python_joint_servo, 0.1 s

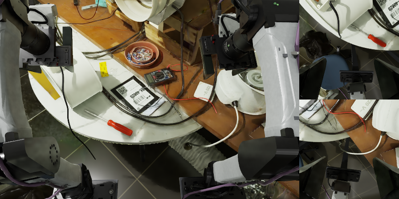R joints -3 81 99 -82 -6 -10, 269 -215 256, 44 7 -89, 14 -99 -1, 85. L joints 11 84 109 -86 5 9, 273 253 288, 49 0 -87, 0 -100 0, 87. Camera -118 5 697, 56 -2 -83, -3 -100 0
right.servo_j([-0.057, 1.416, 1.736, -1.435, -0.098, -0.171])
right.gripper.move(0.085)
left.servo_j([0.192, 1.467, 1.911, -1.505, 0.086, 0.162])
left.gripper.move(0.087)

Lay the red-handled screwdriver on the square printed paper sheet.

right.servo_j([0.083, 1.353, 1.607, -1.342, -0.057, -0.130])
right.gripper.move(0.080)
